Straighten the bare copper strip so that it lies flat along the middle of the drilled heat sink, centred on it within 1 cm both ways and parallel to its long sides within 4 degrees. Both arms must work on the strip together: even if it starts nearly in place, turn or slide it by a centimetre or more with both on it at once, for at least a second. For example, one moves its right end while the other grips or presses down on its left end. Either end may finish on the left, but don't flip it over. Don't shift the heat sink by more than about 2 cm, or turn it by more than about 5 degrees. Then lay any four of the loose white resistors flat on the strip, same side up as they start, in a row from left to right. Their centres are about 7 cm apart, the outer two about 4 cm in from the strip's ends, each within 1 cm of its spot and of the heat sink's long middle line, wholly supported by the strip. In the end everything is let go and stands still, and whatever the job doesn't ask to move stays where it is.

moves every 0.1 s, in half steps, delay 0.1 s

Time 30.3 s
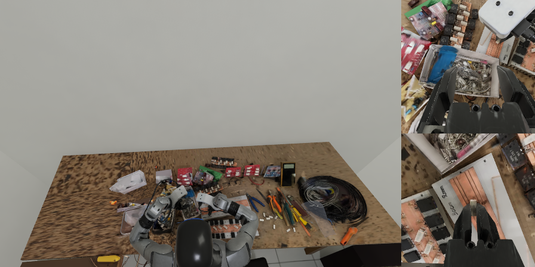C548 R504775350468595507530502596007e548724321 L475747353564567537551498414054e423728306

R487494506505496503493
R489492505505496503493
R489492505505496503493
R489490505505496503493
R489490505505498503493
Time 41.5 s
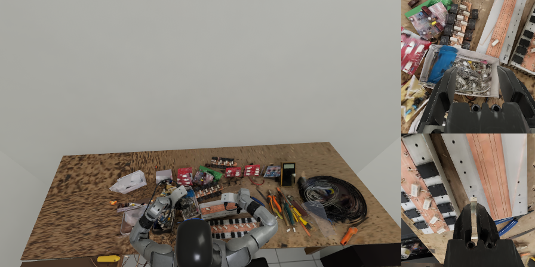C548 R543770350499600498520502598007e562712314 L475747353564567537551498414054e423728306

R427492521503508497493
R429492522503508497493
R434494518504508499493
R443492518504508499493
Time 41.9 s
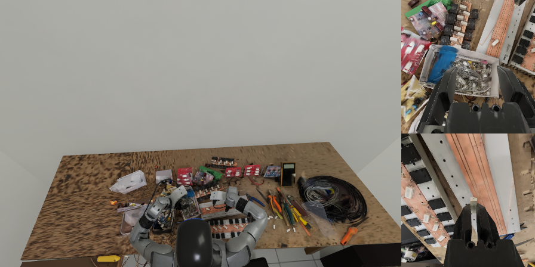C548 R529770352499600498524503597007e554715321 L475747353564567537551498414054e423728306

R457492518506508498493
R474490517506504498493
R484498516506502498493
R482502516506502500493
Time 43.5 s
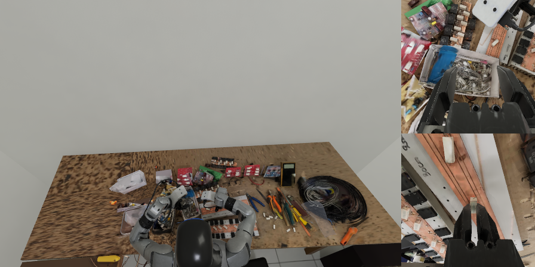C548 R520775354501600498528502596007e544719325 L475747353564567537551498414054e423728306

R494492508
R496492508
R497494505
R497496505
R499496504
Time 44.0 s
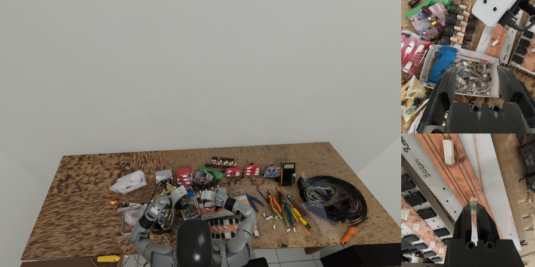C548 R519775354500600499528501596007e544719325 L475747353564567537551498414054e423728306

hold
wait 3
R501502497
R503504495
R503508495
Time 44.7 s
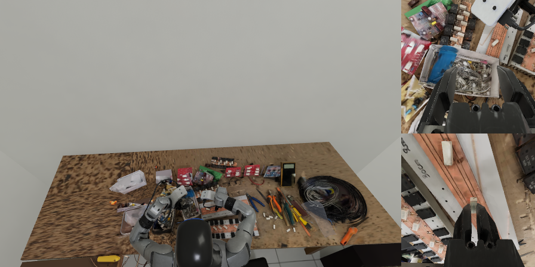C548 R519774355500600500527500596007e544719325 L475747353564567537551498414054e423728306

R503512495
R503512495
R501510496
R501508496498502501516
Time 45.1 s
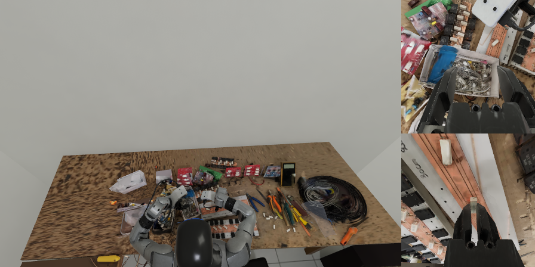C548 R520775354500600500528500596007e544720325 L475747353564567537551498414054e423728306

R501508496498502501516
R501506496498500501513
R498506494
R499504496
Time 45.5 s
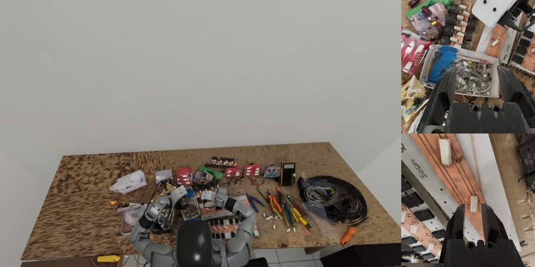C548 R520776354500600500528500596022e544720325 L475747353564567537551498414054e423728306

R501504496
hold
R502478499
R503452501
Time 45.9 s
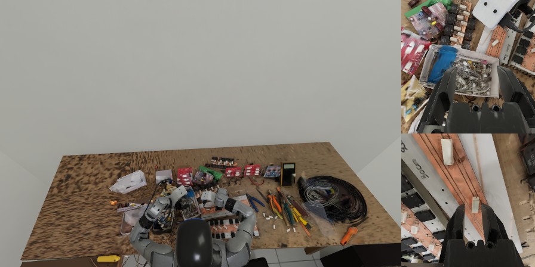C548 R520776354500600500528500596022e546719325 L475747353564567537551498414054e423728306

R531452499499496496500
R558470490496492495500
R570484489494490495500
R568492489495488497500
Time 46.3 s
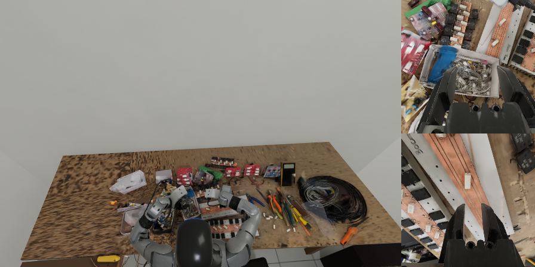C548 R529769355504600501526498597022e551714323 L475747353564567537551498414054e423728306

R571500486495486497500
R576504487495486497500
R546502492496490499500
R548502491497490499500
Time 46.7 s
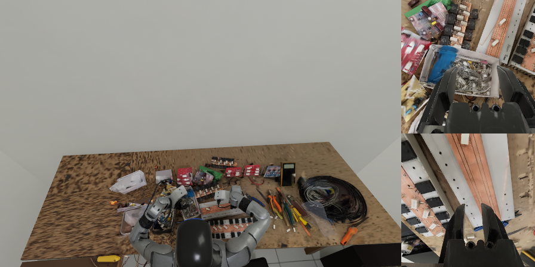C548 R541769353506600500519499598022e559711318 L475747353564567537551498414054e423728306

R561502487497490497500
R579502486498490494500
R548500493499492498500
R554500492499492498500
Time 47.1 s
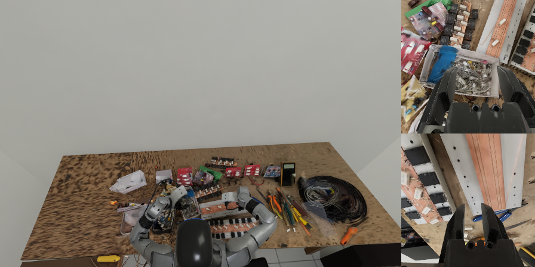C548 R553769351508600498512501599022e564709313 L475747353564567537551498414054e423728306

R563500487499490496500
R583498485500490494500
R552498492501492497500
R553498490501492497500
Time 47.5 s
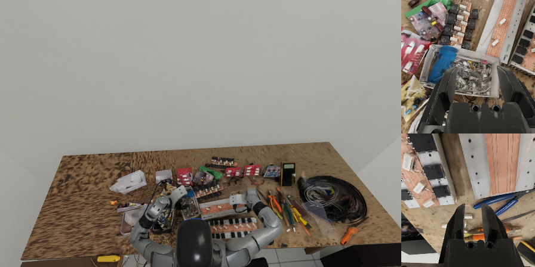C548 R563769348511599498508501600022e567707309 L475747353564567537551498414054e423728306

R564500484499492496500
R583498478500492494500
R557498487501494496500
R552504484499494498500
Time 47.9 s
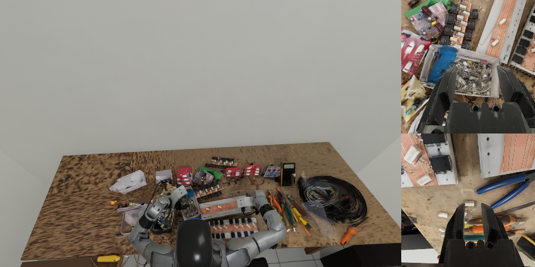C548 R574769346513599499501500600022e569705305 L475747353564567537551498414054e423728306

R553508483499494498500
R560508479499496496500
R553506481501496496500
R543504484
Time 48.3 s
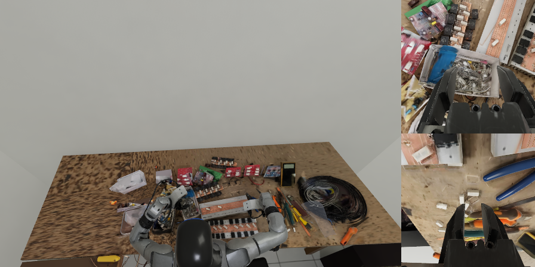C548 R581771344514599500497500600022e569705303 L475747353564567537551498414054e423728306

R532502488
R528504489499502496500
R526506488
R525508486497500497500
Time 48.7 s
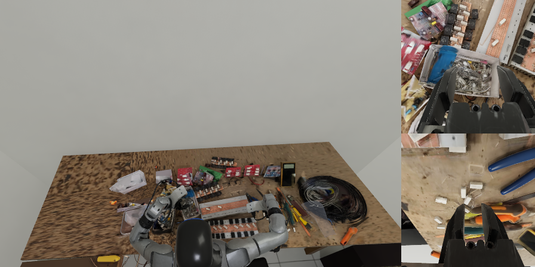C548 R585771343516599501496500600022e570705303 L475747353564567537551498414054e423728306

R521508487
R519508488
R521508487
R521508487
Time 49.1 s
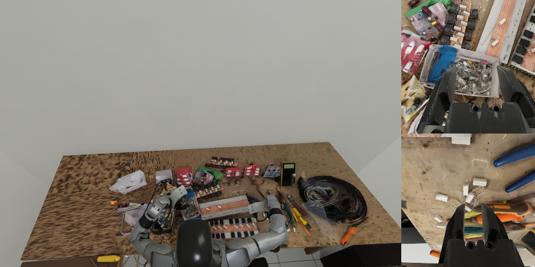C548 R587773342516599501495500600022e570706303 L475747353564567537551498414054e423728306

R517506488
R512502492
R510502493
R508502491
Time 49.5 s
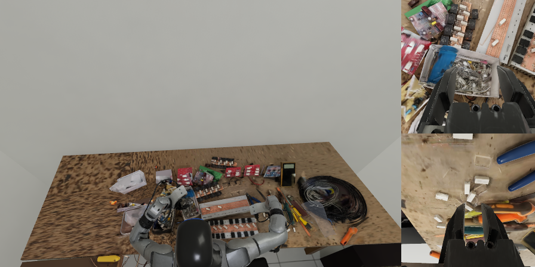C548 R588773342516599500495500600022e570707303 L475747353564567537551498414054e423728306

R508500493
R508500493
R508500493
R505500494
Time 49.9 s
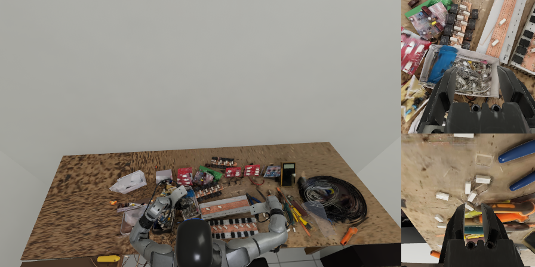C548 R589773341517599500495501600022e570707303 L475747353564567537551498414054e423728306

R503500497
hold
hold
hold
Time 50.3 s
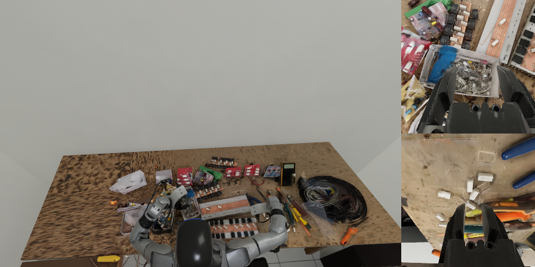C548 R589773341517599499496501600022e570707303 L475747353564567537551498414054e423728306

hold
R497498499503506501500
R499498496504514505500
R500496494507528510500
R500494494509536514500
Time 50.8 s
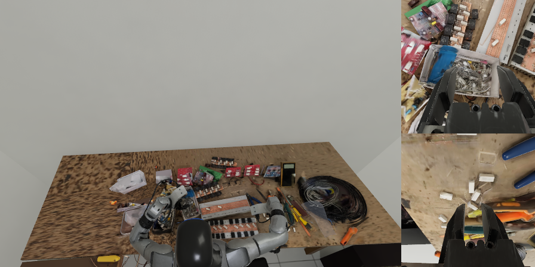C548 R589773340513599500505499600022e570706301 L475747353564567537551498414054e423728306

R503492491510542513500
R501492491509544514500
R500492492509544516500
R500492494509544516500
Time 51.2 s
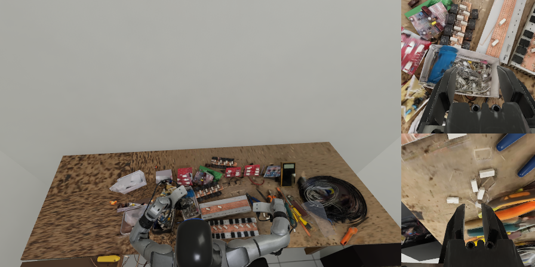C548 R589772337505600503531496595022e571705299 L475747353564567537551498414054e423728306

R503490491511544515500
R502490493511544515500
R500492494511542515500
R499492496511542515500
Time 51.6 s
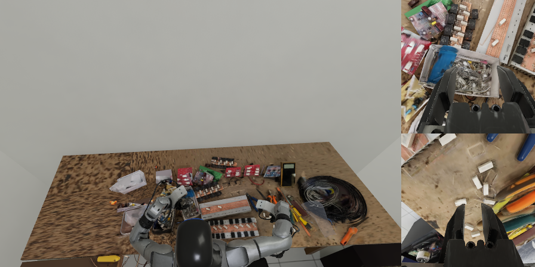C548 R590772335498600506552496585022e572704297 L475747353564567537551498414054e423728306

R500492494509544516500
R500492494509544516500
R500494494511544515500
R502494493511544515500
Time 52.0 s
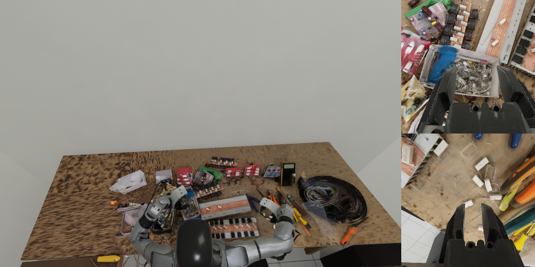C548 R590771333491599514575498566022e572703295 L475747353564567537551498414054e423728306

R501496496511542515500
R501496497511542515500
R505496494514544510500
R504496492516544505500
